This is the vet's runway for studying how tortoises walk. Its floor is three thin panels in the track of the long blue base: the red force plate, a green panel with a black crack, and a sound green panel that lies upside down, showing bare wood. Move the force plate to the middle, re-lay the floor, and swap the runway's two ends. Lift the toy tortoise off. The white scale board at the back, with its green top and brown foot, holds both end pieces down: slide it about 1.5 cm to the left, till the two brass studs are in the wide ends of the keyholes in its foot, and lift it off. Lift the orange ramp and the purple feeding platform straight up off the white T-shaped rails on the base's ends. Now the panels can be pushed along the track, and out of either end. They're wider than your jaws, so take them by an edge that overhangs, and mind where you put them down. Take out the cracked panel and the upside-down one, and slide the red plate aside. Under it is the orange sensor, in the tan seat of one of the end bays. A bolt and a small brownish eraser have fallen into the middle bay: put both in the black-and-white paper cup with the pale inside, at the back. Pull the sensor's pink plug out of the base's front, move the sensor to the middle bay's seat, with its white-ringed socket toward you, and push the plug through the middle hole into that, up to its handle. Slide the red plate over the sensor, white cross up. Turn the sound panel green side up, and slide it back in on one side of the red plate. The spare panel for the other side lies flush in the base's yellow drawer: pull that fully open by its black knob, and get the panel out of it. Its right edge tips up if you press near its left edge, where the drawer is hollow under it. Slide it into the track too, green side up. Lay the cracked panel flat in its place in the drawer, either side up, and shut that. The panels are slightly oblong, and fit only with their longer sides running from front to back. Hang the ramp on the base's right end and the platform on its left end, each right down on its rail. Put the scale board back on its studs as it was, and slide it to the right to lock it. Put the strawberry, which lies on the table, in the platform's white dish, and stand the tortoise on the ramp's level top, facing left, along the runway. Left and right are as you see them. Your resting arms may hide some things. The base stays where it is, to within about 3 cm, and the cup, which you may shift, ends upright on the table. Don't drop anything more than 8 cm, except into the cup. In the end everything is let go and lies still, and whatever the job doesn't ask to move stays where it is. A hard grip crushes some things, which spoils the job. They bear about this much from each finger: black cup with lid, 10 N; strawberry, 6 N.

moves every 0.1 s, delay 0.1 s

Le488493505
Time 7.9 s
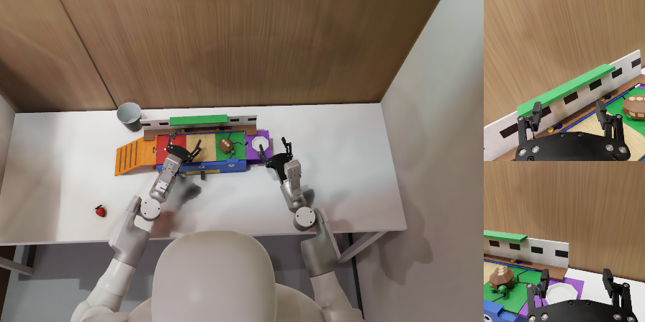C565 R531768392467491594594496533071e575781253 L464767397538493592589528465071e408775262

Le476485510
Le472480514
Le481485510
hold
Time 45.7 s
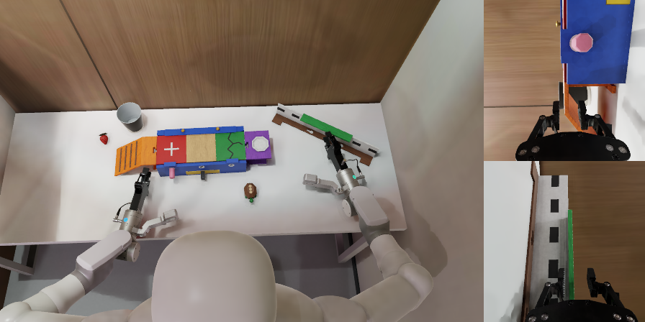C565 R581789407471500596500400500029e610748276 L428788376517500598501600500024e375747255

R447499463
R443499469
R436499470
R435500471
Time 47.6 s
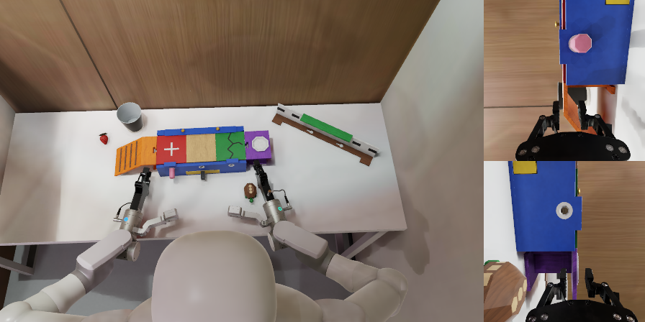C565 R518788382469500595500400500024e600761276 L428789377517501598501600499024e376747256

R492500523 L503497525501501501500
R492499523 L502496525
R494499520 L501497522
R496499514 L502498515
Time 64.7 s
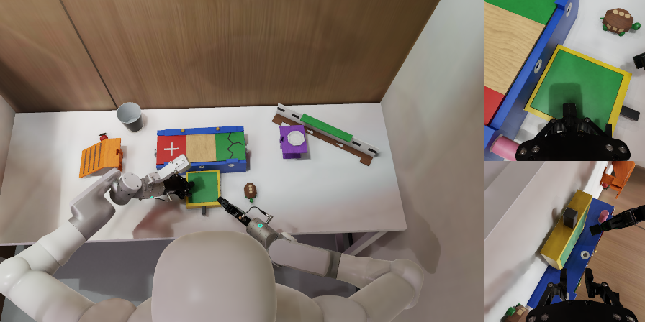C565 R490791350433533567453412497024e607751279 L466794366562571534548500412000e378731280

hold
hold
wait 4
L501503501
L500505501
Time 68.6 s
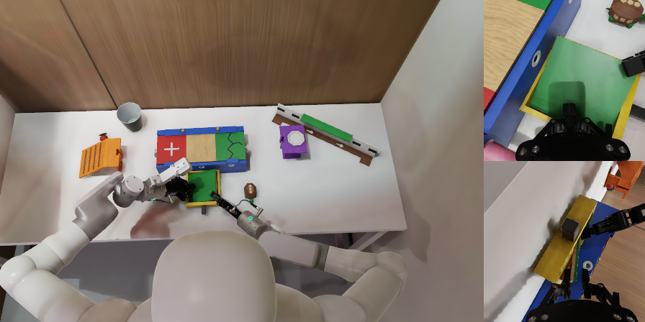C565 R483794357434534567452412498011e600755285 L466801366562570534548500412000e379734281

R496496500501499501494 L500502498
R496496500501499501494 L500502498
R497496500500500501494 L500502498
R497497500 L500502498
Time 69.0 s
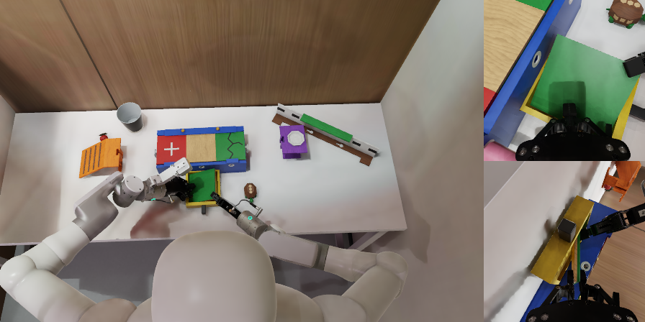C565 R483794356434534567452412497007e600755285 L466801367562570534548500412000e379734281

R497497500 L500502498
R497497500 L500502498
R497497500 L500502498
R497497500 L500503498
R497498500 L500503498
R497498500 L500502498
R497498499 L500502498
R497498499 L498499497
R497498500 L496495497
R498496500 L486484497
R500495499 L477474500
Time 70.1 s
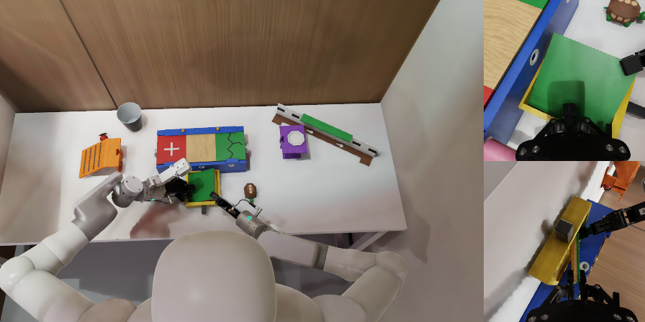C565 R482793357434534567453412498007e600755285 L465800365562571533547500412000e378733280

R501489499 L465468505501498500500
R503484500 L462467506501498499500
R505476500 L459468519503494497500
R507472498 L460469531504491494500
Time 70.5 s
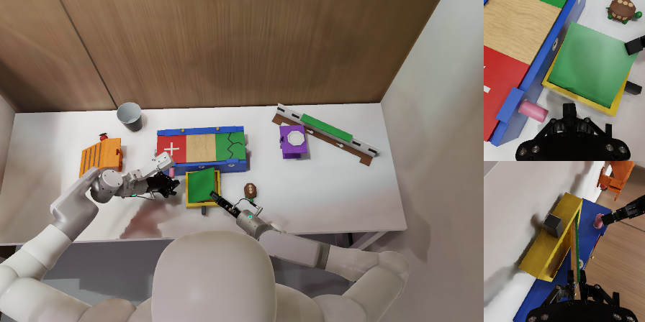C565 R483789356433534566453412498007e601753285 L452789366562570535549499413000e374727275

R512469490501501501495 L461479540505489493500
R517469482501502503495 L460488545506488493500
R531477491501505506495 L462502543506488493500
R543486503501508507495 L465511541505489493500
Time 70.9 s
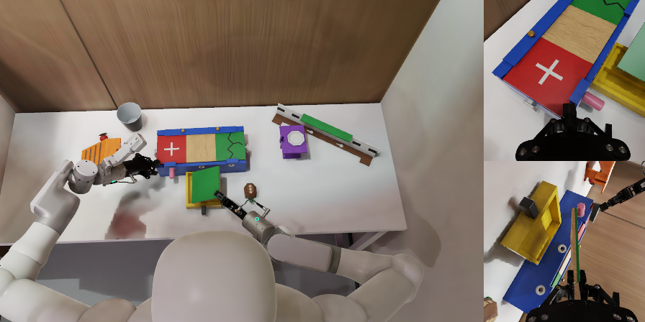C565 R488777351433531568456410498007e608748281 L437782382563561549561500421000e373727274

R555495518501510508495 L475514529503492495500
R558497523501510509495 L485511518502495497500
R563501528501511509495 L494504508501497498500
R562501528501511509495 L498500503
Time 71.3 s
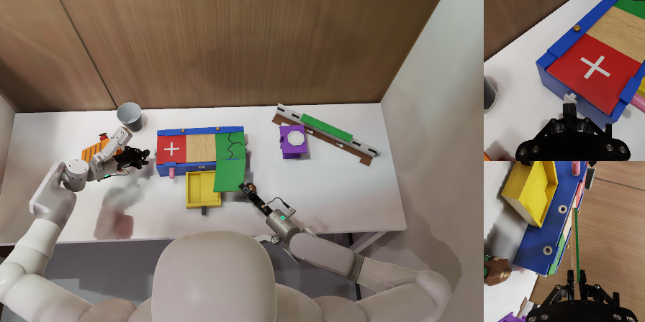C565 R509774357439521576469405502007e617740270 L428787392561555557569500427000e376730278

R562502528501510509495 L499497501
R561501528502510509495 L500497501
R560504532502510508495 L500497501
R556506535502509508495 L500498501
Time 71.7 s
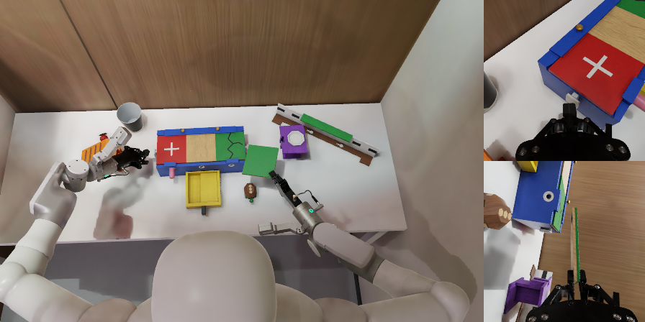C565 R532774368447512584484401504007e621735264 L427787393560555558569499428000e376731278

R554509539502508507495 L500498501
R551511542503508507495 L500497501
R543513538503507507495 L500497501
R536515532502506506495 L500497501
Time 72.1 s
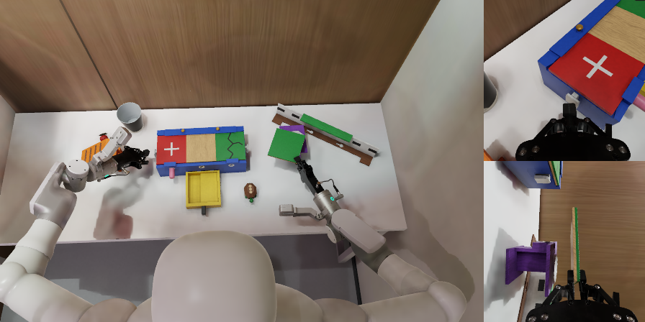C565 R553778383455504589496400502007e620737264 L427787393561555558569499428000e376731278

R522515520501504503495 L499497501
R511515510 L499497501
R502510503
R501507501
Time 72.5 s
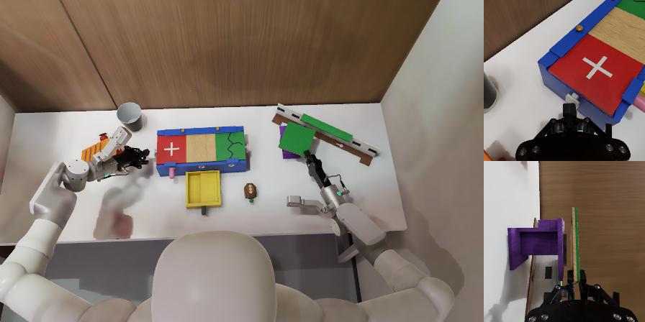C565 R560783390459501591500400501007e617742267 L428787393561555558569499428000e376731278

R500503500
hold
hold
hold
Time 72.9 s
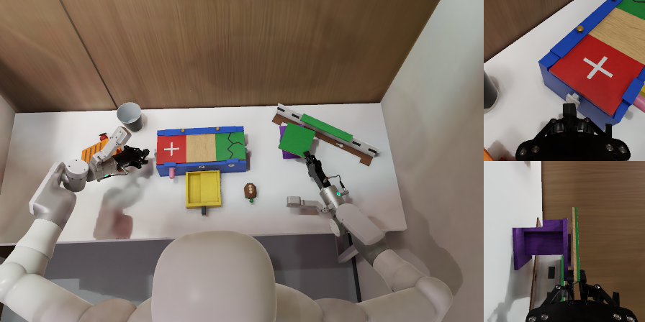C565 R560785390460501591500400501007e617743268 L427787393561555558569499428000e376731278

hold
R501500500501500500519 L505502500
R501500500501500500519 L509503501
R502501496500500500515 L512504500
R504500491 L512505500500501500500
R503499483500498500500 L508504500
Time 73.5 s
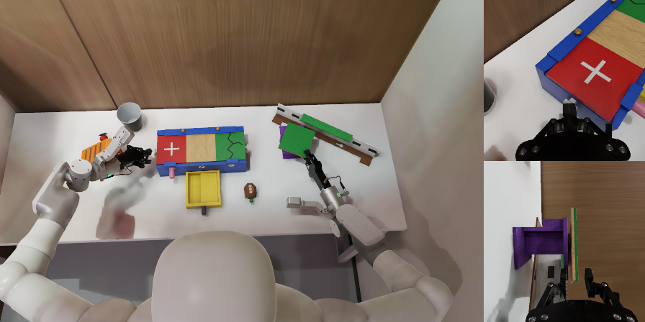C565 R561784389459500591500400500024e617743267 L430787393560554558570500428000e376731278

R501500478500497500500 L504503499
R480503483499492500500 L501503499
R460504491499487500500 L501503499
R446503498500484500500 L500502499
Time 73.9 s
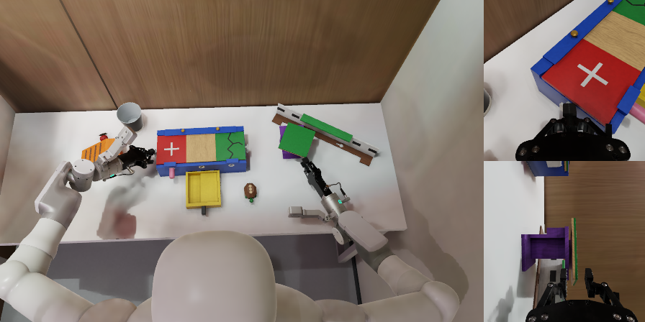C565 R556785383452500587500400500024e618741265 L432787393561554558569499428000e377732279

R442504502500482500500 L500502499
R442504504500483500500
R445503505500484500500
R460502504500488500500
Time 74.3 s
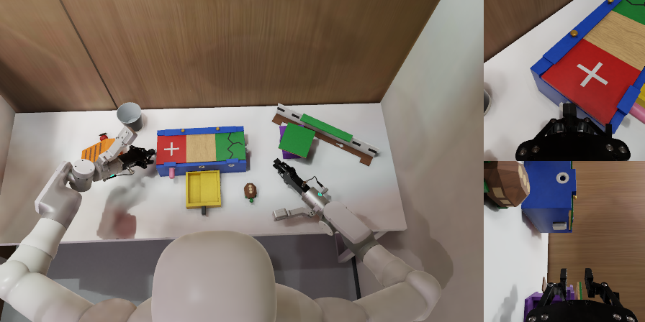C565 R532787382431500573500400501024e613747273 L432788393561554558569499428000e377732279

R475500504501493500500
R490501502
R496500501
hold
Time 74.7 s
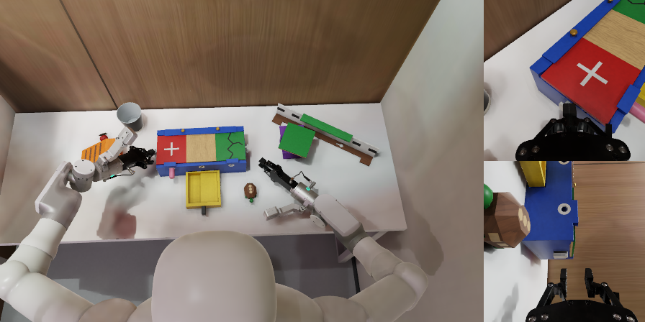C565 R523787383425500566500400500024e608751278 L432788393561554558569499428000e377732279

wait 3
L503500501
L507500501
L516499501
L523499501
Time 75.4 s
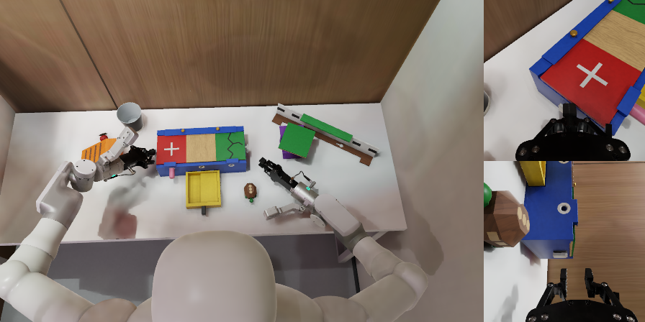C565 R523787383425500566500400500024e608751278 L433788393560555558569500428000e377732279

L525498500
L525498499
L515499500
L509499500
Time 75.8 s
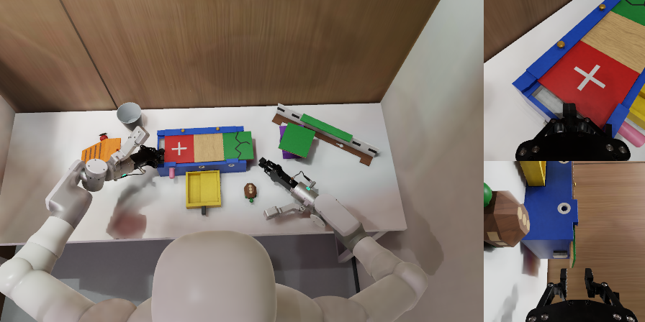C565 R523787383425500566500400500024e608751278 L441788394560555558569500428000e378733280

L504499500
L504499500
L503499500
L503499500
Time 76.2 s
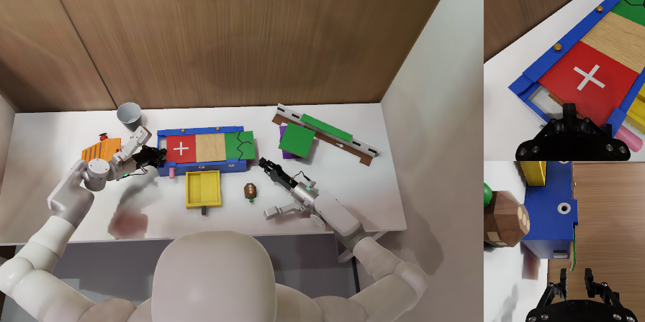C565 R523787383425500566500400500024e608751278 L442788394560555558569500428000e378733281

L502499500
L502499500
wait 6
L497496500
L493493500
L491495500
L492499501
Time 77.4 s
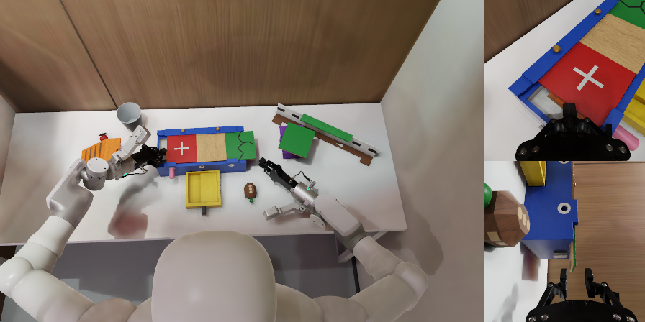C565 R523787383425500566500400500024e608751278 L441786393561555557569499427000e378733281

L496503501
L498506501
L499505500
L499503500
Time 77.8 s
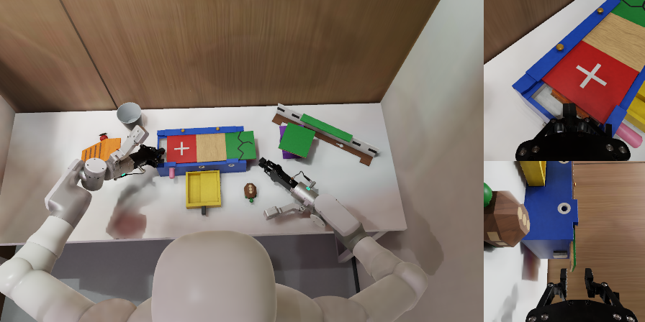C565 R523787383425500566500400500024e608751278 L440787394561554558569499428000e378733280

L498502500
L498502500
L498501500
hold
hold
L498501500
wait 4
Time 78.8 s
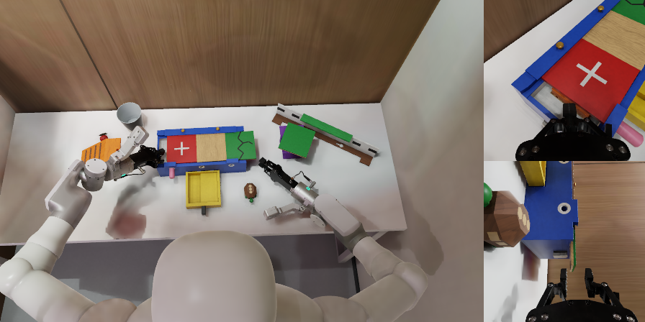C565 R523787383425500566500400500024e608751278 L440787393561554558569499428000e378733280

hold
R497500502
R495501504
R489501508
R485501512
R485499513
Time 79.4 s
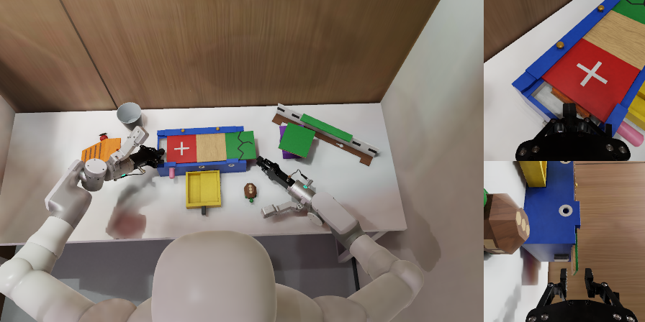C565 R520788386425500566500400500024e606752280 L440787393561554558569500428000e378733280

R488499512
R492500508
R495500504
R498500502500500500476
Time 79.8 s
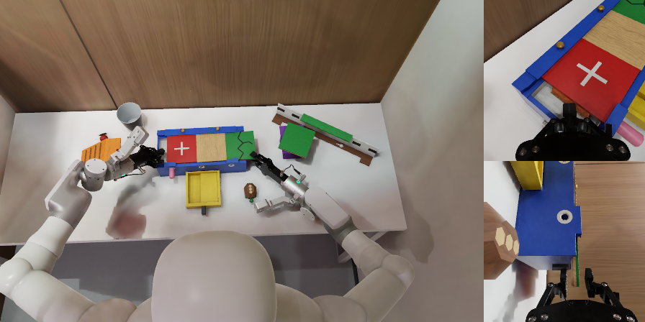C565 R515788389425500566500400500024e602754283 L440787393561554558569500428000e378733280

R500500501500500500476
R500500500500500500486
R500500500500500500495
R500500500500500500495
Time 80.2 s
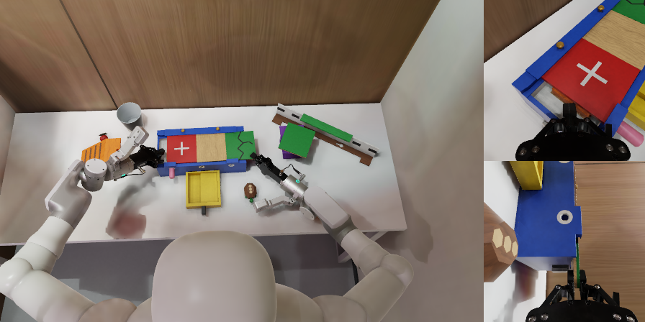C565 R515788390425500566500400500007e602754283 L440787393561554558569500428000e378733280

R500500500500500500495
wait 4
R503500500
R506500501
R513500501
R519500502
R523500502
R524499503
